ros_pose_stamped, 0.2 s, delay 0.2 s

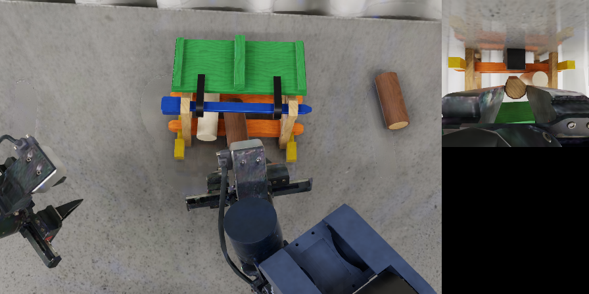R 441 -19 64, 92 16 -35, -17 99 0, 32. L 358 208 125, 47 -54 -70, 77 64 1, 36. Camera 163 2 834, 35 1 -94, 2 -100 0
right_pose: {position: {x: 0.4409, y: -0.0194, z: 0.0644}, orientation: {x: -0.070, y: 0.819, z: 0.051, w: 0.567}}
right_gripper: {position: 0.0319}
left_pose: {position: {x: 0.3579, y: 0.2081, z: 0.1251}, orientation: {x: 0.391, y: 0.834, z: -0.159, w: 0.355}}
left_gripper: {position: 0.0359}

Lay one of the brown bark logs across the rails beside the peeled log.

right_pose: {position: {x: 0.4584, y: -0.0156, z: 0.0587}, orientation: {x: -0.025, y: 0.812, z: 0.023, w: 0.583}}
right_gripper: {position: 0.0000}
left_pose: {position: {x: 0.3579, y: 0.2080, z: 0.1249}, orientation: {x: 0.391, y: 0.834, z: -0.159, w: 0.355}}
left_gripper: {position: 0.0343}
